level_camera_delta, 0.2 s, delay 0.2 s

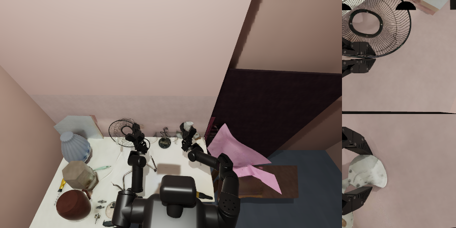R 166 1104 806, 6 26 96, 92 36 -15, 80. L -283 1018 740, -35 19 92, 73 -56 39, 7. Camera 1256, 1 76 65, 100 -2 0

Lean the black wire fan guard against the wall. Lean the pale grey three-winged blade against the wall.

R500500500500500500517 L497504507499499498493
